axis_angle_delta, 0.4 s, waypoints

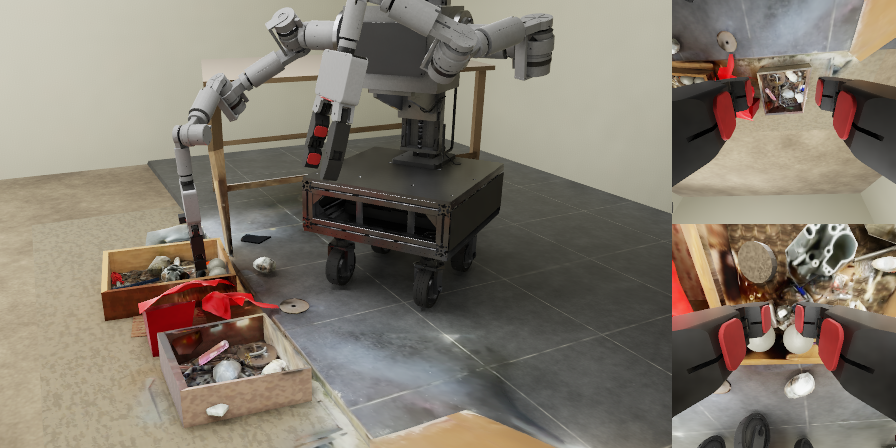R 436 -564 91, -5 5 -100, -68 -73 0, 49. L 596 29 545, 20 -14 -97, 63 78 2, 106. Base. Camera 1876 844 949, -81 -48 -34, -51 86 0

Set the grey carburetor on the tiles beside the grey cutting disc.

right position: -0.1 0.2 -0.7; rotation: 0.63 0.63 -0.45 0.7; gripper: 2.6
left position: 0.0 0.0 0.0
base: 0.0 0.0 0.0
